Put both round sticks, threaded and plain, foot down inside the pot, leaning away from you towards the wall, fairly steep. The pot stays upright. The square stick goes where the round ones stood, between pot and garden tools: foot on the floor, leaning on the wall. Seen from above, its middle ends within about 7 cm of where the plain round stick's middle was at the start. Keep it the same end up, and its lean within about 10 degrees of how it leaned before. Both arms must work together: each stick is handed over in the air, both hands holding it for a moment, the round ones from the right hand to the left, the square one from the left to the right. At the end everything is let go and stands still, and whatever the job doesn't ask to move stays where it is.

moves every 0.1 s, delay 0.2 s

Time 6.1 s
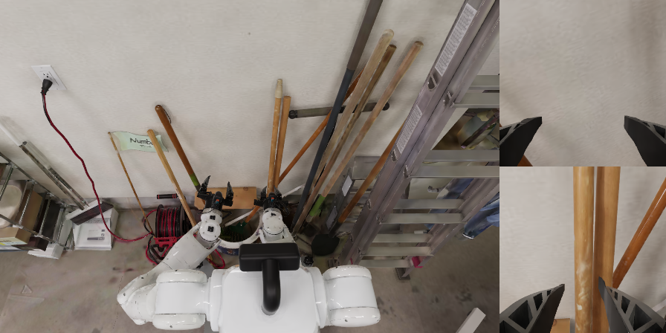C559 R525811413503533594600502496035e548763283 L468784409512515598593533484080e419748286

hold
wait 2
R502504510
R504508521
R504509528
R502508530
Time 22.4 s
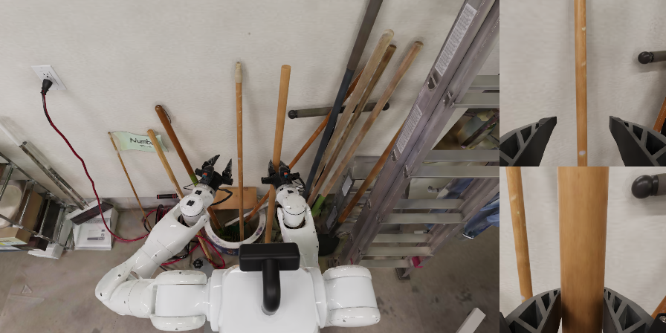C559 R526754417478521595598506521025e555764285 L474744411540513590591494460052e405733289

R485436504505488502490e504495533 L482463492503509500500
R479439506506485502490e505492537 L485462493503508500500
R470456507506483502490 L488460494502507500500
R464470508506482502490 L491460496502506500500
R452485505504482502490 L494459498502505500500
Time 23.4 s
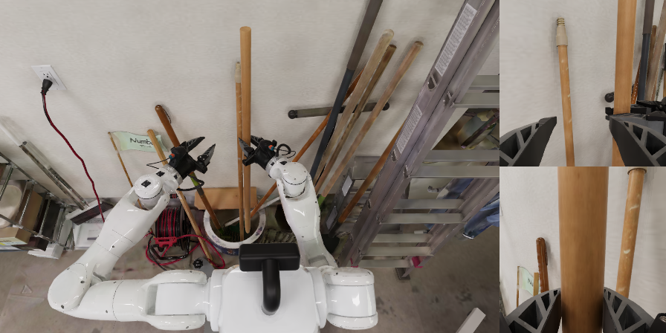C559 R489725419431509572572508569025e556757309 L466707405562508578579493439052e392709285

R463496498503492501490 L505462504
R471496498502494501490 L504470504
R484495499501496501490 L502483503
R493494499 L501492501
R499495500
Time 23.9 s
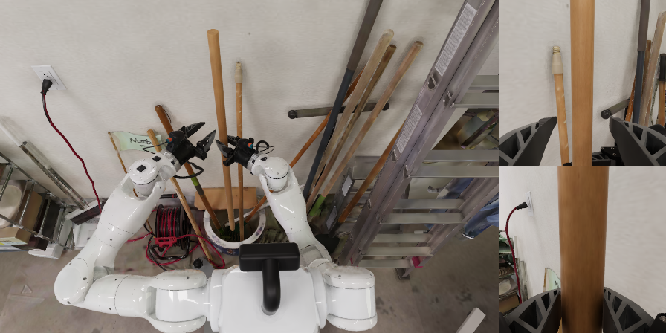C559 R472725418422507562563507578025e552754315 L468692407563507578578494438052e393710290

R499495500
R499495500
R499495500
R499495500
R499495499
R499496499
R500497499
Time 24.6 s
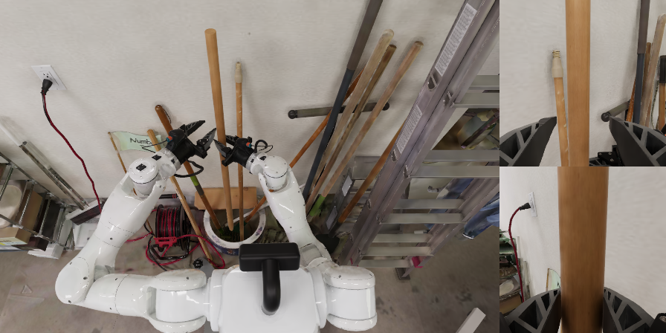C559 R472724418422506562562507578025e552754315 L468692407562507578578494438052e394711291

R500498499
R500498499
R500498500
R500498500
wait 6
L512501518
L524502535
L529500535
L524498527
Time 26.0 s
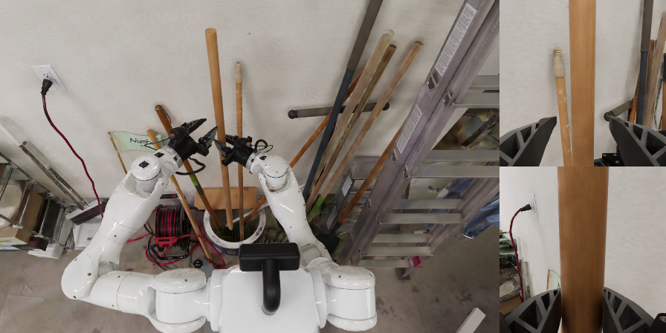C559 R472724418422506562562507578025e552754315 L472693414562508578579495438052e397715297

L515500517
L509501510
L503501505500500500460
L501501502499500500460
L500501501499500501462
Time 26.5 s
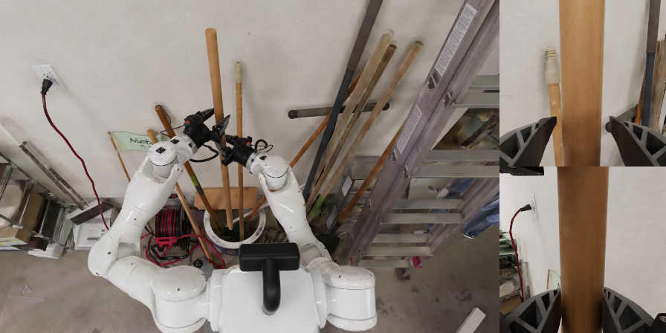C559 R472724418422506562562507578025e552754315 L479693422562506578578494438039e404720310

L500501501500500500477
L500501501500500500477
L500501501500500500477
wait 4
R499500499500500500514
R499500499500500500514
R499500499500500500512
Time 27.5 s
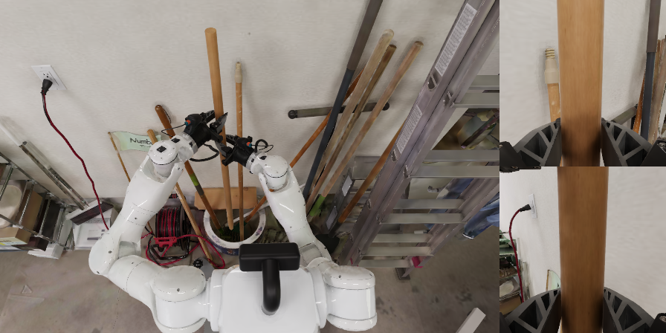C559 R472724418422506562562507578026e552754315 L479693422563507578578494438024e404720310

R500505501 L500497499
R500506501 L500497499
R500505501 L500497499
R500505501 L500497499
R514503492499501499515 L500497499
R527501483498502498515 L500498499
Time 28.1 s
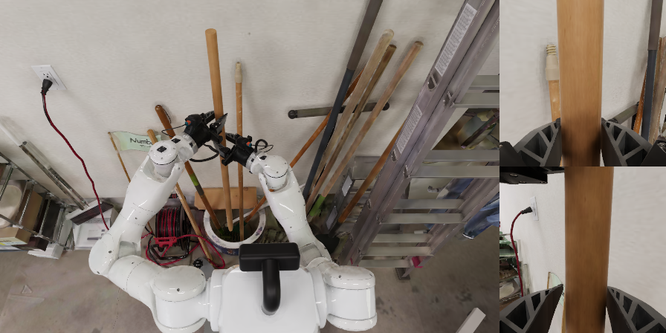C559 R472722418421504562562506578037e553754314 L479694422562508578578494438024e404721310

R543498480497506498509 L501506498
R550495480497508498500 L501513498500499500490
R555491485496511497500 L501528496500496500490
R556489488495514496500 L500538495501494500490
R556485491495515496500 L501552492500493501490
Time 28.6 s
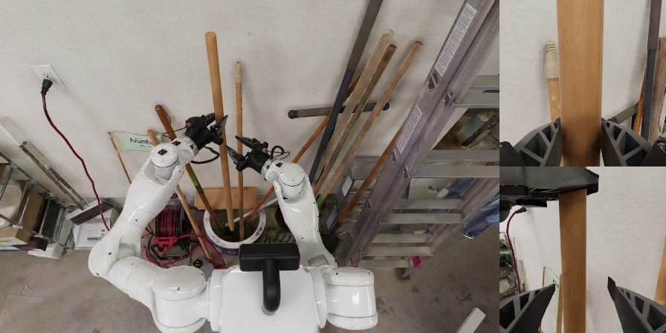C559 R491719409428510569570508571052e560758309 L479697421560506580580495440024e404723307

R556485494495516496500 L501560490499491502490
R556483497495517495500 L502564489498491501490
R562485497492519492500e601458524 L502563488499491501490
R560486497492518491500e584456522 L501562490499491501490
R557488497492518491500e565458518 L502563491499491501490
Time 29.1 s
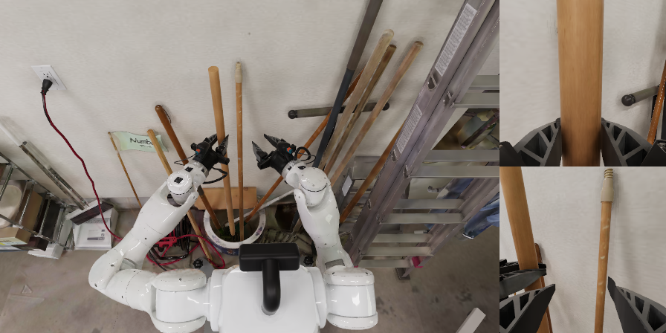C559 R513710406445517582584510554052e576754309 L478724418546505589589497454024e405730298

R540493498495512493500e546467511 L501563493499491500490
R520496500498506495500e529478505 L501564494498491500490
R507501501499502497500 L501557496498492500490
R502502501 L502549497498494500490
R502502502e516487499 L501536498499496500490
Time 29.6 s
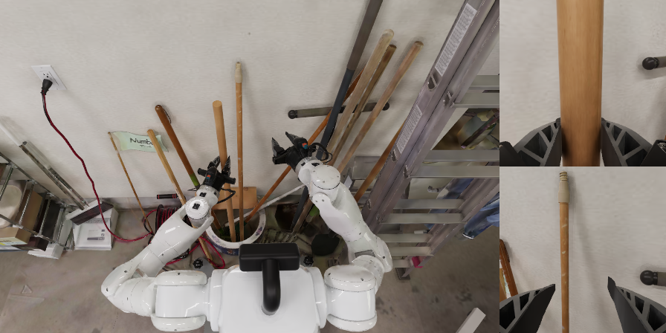C559 R527706405459526588591507540052e597742315 L478753415531506595595498469024e411740292

R502502502e520483499 L501530498499496501490
R505503502 L501520499500497501490
R504503502 L502514499
R503503502e510491499 L501508499
R503502502e510491499 L502504499
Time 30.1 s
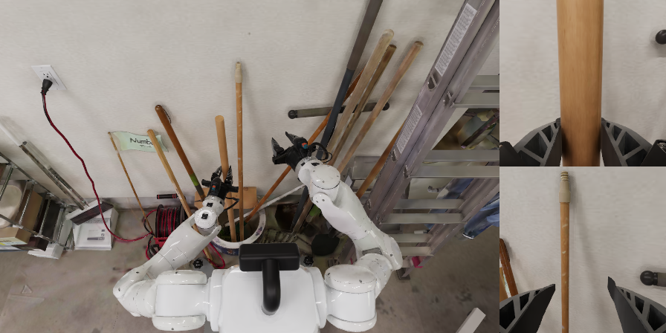C559 R527706405459526587591507540052e602737315 L478765415526506597597498475024e416745291

R504503502 L502502499
R503502502 L502502499
R503503502 L502502499
R503502502 L502502499
R503503502 L502502499
R503503502 L502502499
R503503502
R503503502
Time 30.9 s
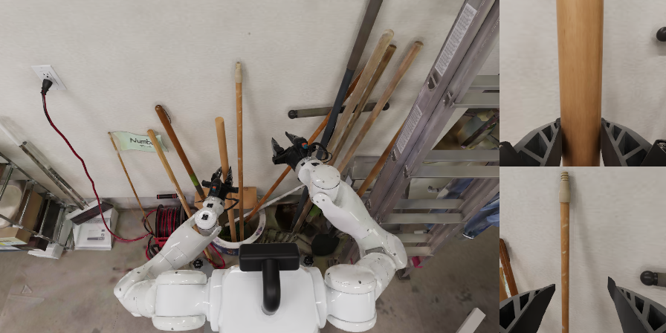C559 R527706405459526587591507541052e604736315 L478766414526506596597498474024e416745291

R503503502
R502502501
R501502501
hold
hold
hold
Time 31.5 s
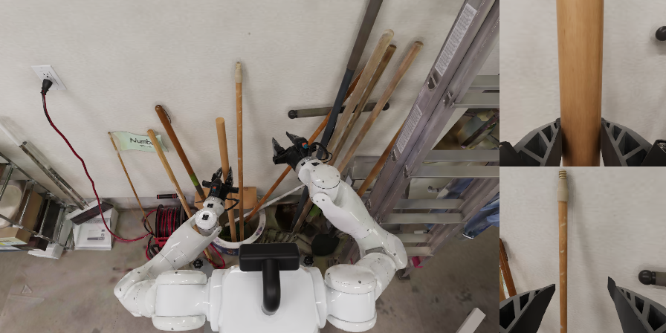C559 R528707406460527588592506540052e604736315 L478766414526506596597498474024e418746293

hold
L498501512499499500490
L496502525497498500490
L493502540496496499490
L490502549495494499490
L489504552495494499490
L490504552495494500490
L491504544495494500490
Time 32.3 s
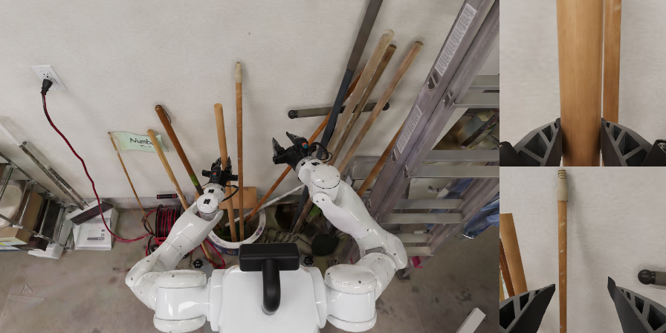C559 R528707406460527588592506540052e604736315 L475769433520515597598495481024e425747303

L492503536496495500490
L494502525498497500490
L495500518499498500490
L497498509500499500514
L499497504500499500514
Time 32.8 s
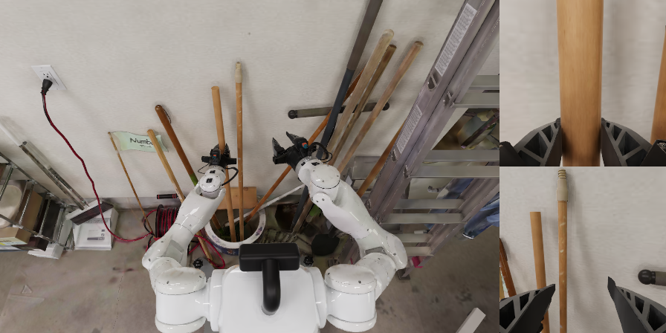C559 R528707406460527588592506540052e604736315 L471773449513521597599495488024e433746315

L500498501500500499512
hold
hold
L498501500
L498501500
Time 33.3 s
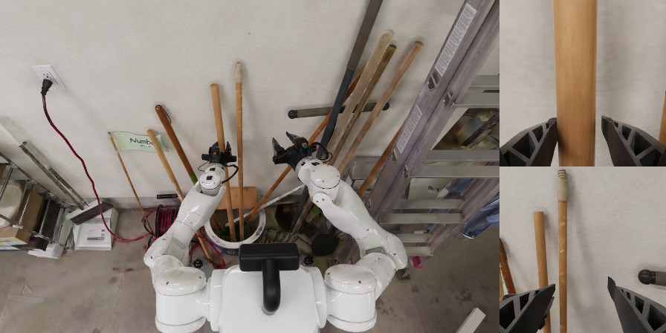C559 R528707406460527588592506540052e604736315 L472771450513521597599494488037e433745315

L496498488500499500509
L493496476500499500509
L485497462498498500506
L477497454497496500500
L466499457496494500500
L459504463494492499500
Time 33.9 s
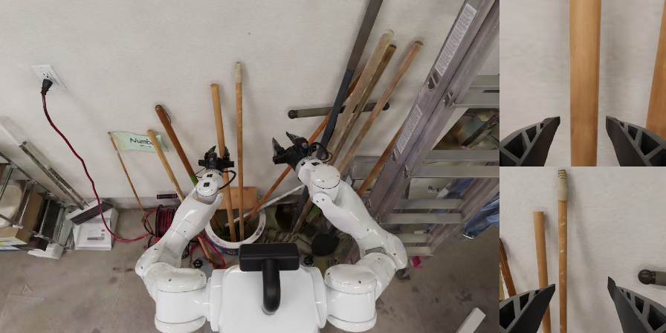C559 R528707406460527588592506540052e604736315 L466769437510522597599493491045e426746306

L451507475493490499500
L448510483492489499500
L445512492492488500500
L445513498492488500500
L445515504492488499500
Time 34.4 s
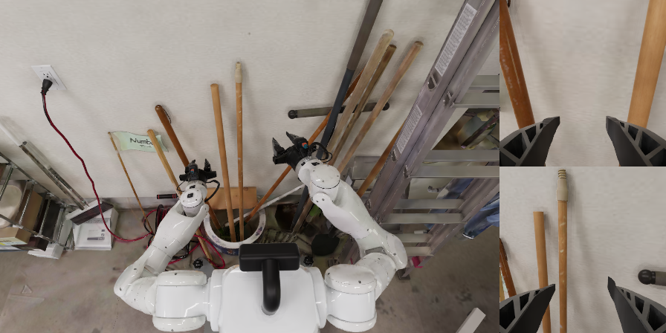C559 R528707406460527588592506540052e604736315 L443772425494534594599491509045e416744295

L444516507492488499500
L446517513493489499500
L448518518495490499500
L454520524496493499500
L457521528496495500500
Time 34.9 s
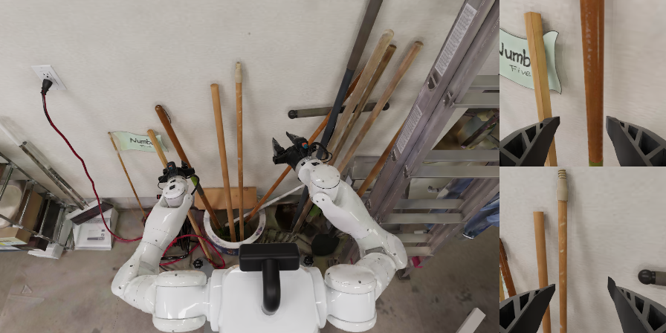C559 R528707406460527588592506540052e604736315 L417781429478546586595491529045e416742299

L468518526498497500500
L477514523499498500500
L489509513
L496502504
hold
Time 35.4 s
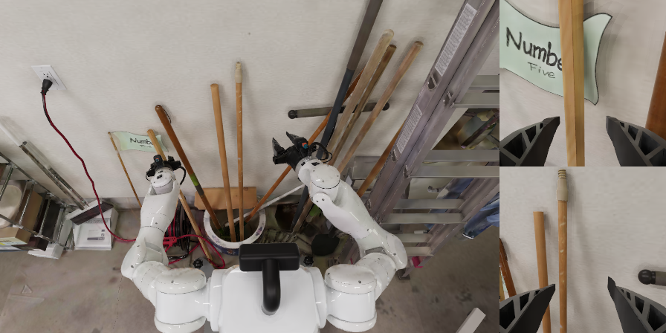C559 R528707406460527588592506540052e604736315 L402789440474549584594492534045e421740311

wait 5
L493506510499498500500
L485510520498496500500
L487510527499497499500
L491511528
L495509519
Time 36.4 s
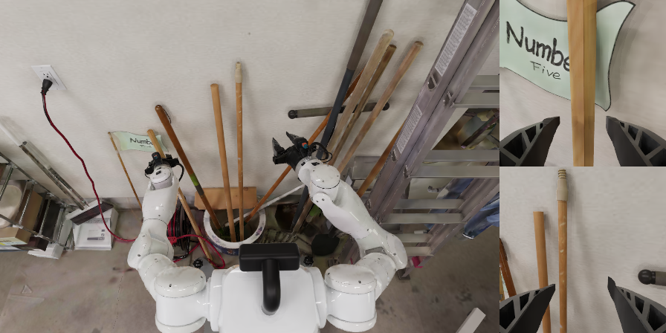C559 R528707406460527588592506540052e604736315 L398793446472550582593492537045e426737319

L497504511
L498501506500500500460
L500500503500500500460
L501498501500500500468
L501498501501500500474
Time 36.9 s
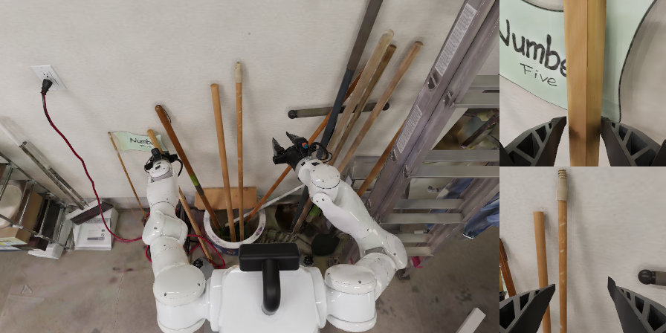C559 R528707406460527588592506540052e604736315 L396796452472551581592492537027e435730332

L500499501501500500474
L500499501500500500474
L505491496501501500490
L508483492503502501490
L511471484506503502490
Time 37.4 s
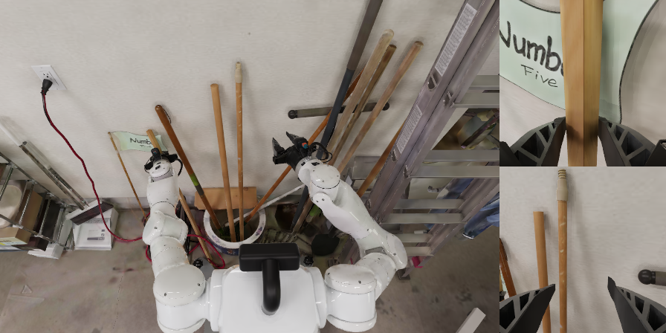C559 R528707406460527588592506540052e604736315 L397794451471550582593492537027e432732328

L515462480507504502490
L519453477508505502490
L519449476508506502490
L519445477508506502490
L517444478507506502490
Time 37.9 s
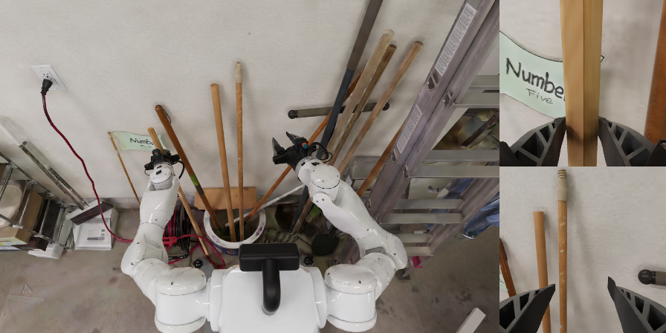C559 R528707406460527588592506540052e604736315 L405775442476540589595492530027e417738309

L517443479507506502490
L515441480506506502490
L513441482506507502490
L511439484506508502490
L511439484505508502490
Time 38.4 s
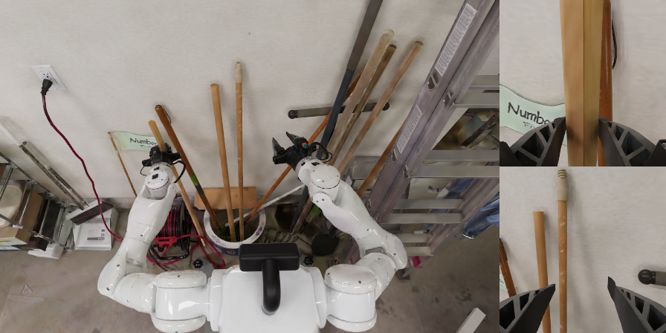C559 R528707406460527588592506540052e604736315 L413747431485530594598493518027e406733296

L511438485505508501490
L510437485505508501490
L510438485505508501490
L514438485504508502490
L518440484504508502490
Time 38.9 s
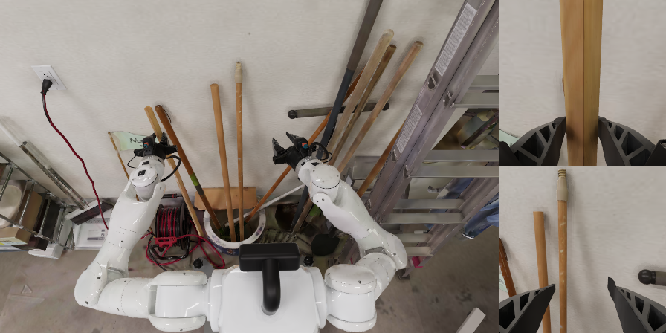C559 R528707406460527588592506540052e604736315 L419718423498523597600493503027e398723290

L526442483504509501490
L533447483503509501490
L544459483502508502490
L551467484501508502490
L559481486499508500490
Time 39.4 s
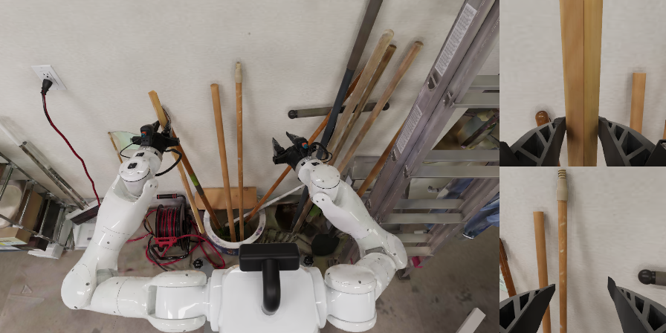C559 R528707406460527588592506540052e604736315 L433694415511521597599497489027e396716292

L561486489499507500490
L565494492499508500490e515504536
L564496494500507499490e517501536
L563501496499506499490
L565503497499507499490
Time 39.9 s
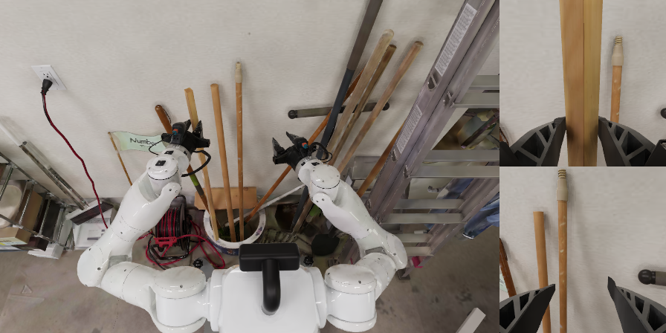C559 R528707406460527588592506540052e604736315 L463691410522525594597497478027e402718307

L564507498499507499490
L562511500498506499490e529503533
L558521502498505498490e527504525
L554527503499504499490
L549537503498504499490
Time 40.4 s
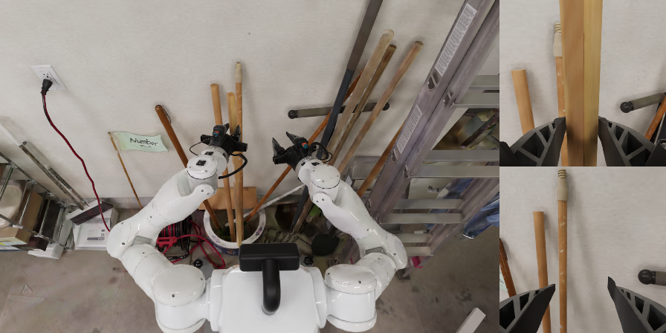C559 R528707406460527588592506540052e604736315 L493697410531527591595494469027e416723322

L545543503498504499490
L539550504498504499490
L536553504497503499490
L531555505497502499490
L529556504498502499490
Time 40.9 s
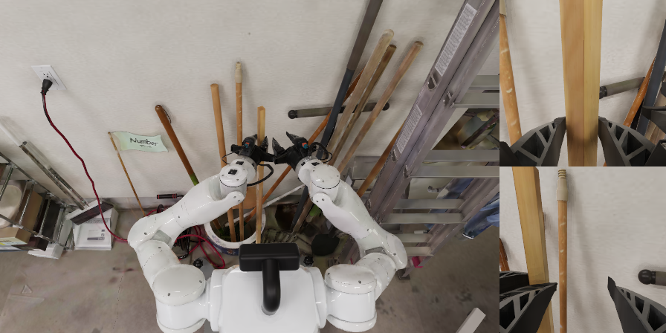C559 R528707406460527588592506540052e604736315 L514719413537529588593492464028e426730326

L520546503
L515536502499502499490
L508516502
L502507501
L501498501
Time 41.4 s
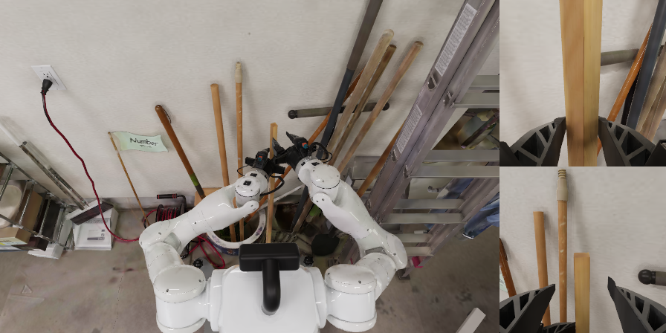C559 R528707406460527588592506540052e603736316 L524739415540530587592490461028e431736325

L501498501
L501498500
L501498500
L501498501
L501498501
L501498500
L501498500
L501497500
L501497500
L501498501
L500498501
L500498501
L501498500
L501498500
L500498501
L500498501
L501498500
L501498500
L500498501
L500498501
L501498501
L501498500
R493508519502498501494 L500498500
R486517538503496502494 L500497500
R486519538 L500498501
R488511530e492491518 L500498501
R490503519e496490514 L500498501
